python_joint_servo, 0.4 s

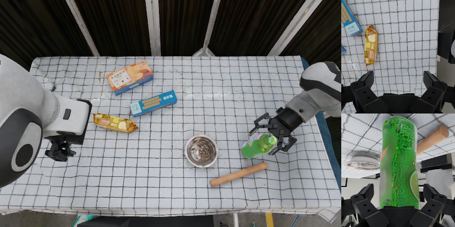R joints -40 43 23 -98 10 79 -21, 426 -314 123, -66 61 -44, -68 -73 0, 85. L joints 2 -40 1 -154 2 114 45, 333 269 311, 0 2 -100, -100 -3 0, 85. Camera 223 2 852, 36 3 -93, 12 -99 1
right.servo_j([-0.705, 0.748, 0.396, -1.704, 0.176, 1.382, -0.360])
right.gripper.move(0.085)
left.servo_j([0.035, -0.697, 0.011, -2.690, 0.029, 1.996, 0.779])
left.gripper.move(0.085)

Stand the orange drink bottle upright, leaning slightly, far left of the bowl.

right.servo_j([-0.685, 0.880, 0.380, -1.408, 0.147, 1.210, -0.333])
left.servo_j([0.205, -0.396, 0.022, -2.589, 0.162, 2.131, 0.588])
